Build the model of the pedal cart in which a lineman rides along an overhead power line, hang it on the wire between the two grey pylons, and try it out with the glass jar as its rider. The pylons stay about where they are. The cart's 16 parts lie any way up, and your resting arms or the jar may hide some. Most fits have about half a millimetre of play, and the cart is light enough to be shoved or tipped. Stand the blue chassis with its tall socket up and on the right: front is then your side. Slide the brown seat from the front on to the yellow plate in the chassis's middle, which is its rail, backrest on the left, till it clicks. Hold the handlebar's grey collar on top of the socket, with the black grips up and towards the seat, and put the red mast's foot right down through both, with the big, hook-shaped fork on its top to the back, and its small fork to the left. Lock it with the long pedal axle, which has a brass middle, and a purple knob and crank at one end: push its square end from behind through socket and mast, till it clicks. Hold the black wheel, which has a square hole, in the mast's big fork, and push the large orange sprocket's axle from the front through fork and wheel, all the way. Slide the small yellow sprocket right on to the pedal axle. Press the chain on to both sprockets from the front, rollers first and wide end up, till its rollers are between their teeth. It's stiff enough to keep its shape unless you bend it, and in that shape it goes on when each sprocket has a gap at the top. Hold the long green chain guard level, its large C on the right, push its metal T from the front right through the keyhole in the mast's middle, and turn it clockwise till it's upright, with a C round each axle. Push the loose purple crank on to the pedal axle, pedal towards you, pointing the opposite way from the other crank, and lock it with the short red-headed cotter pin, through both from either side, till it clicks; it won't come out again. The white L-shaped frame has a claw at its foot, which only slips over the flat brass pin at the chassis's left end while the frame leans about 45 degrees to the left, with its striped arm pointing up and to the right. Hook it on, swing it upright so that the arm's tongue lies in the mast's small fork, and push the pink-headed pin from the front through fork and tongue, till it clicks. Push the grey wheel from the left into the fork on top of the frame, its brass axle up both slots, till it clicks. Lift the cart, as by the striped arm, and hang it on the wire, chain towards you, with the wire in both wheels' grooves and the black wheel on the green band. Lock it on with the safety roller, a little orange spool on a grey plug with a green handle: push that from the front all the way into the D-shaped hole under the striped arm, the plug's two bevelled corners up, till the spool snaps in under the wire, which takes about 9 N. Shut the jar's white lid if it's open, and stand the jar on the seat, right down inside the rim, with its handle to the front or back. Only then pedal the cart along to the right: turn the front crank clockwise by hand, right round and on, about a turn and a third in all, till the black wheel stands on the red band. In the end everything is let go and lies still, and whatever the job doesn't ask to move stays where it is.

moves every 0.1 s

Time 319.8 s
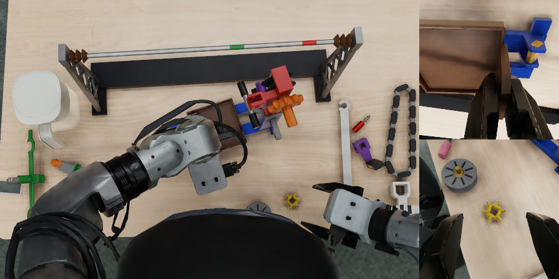C579 R540693262430565527536499593055e576629218 L492699293491596526405500469006e459638256

R504509501499497497500
R504510502499497496500
R504509501499497496500
R504508501499498497500
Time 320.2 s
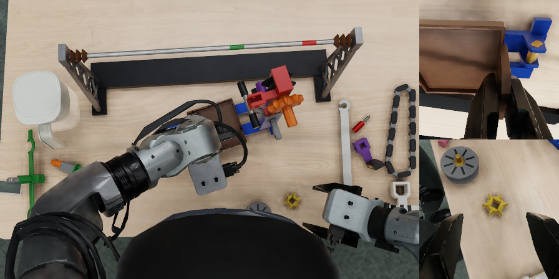C579 R541696262431569524532500595055e576630220 L492699293491596526405500469006e459638256

R504508502499498497500
R503508502499497498500
R502506502
R502504502
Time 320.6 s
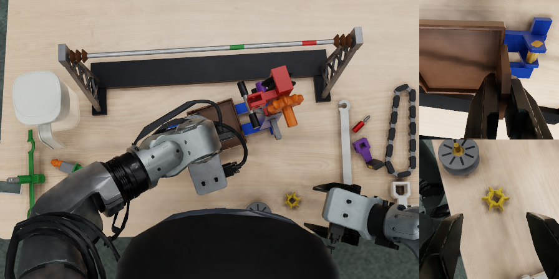C579 R541698262432570521530500596055e575631222 L492699293491596526405500469006e459638256

R501501502
R501500503
R500500503
R500500503
R500500503
R500500503
R500500503
R500500503
R500500503
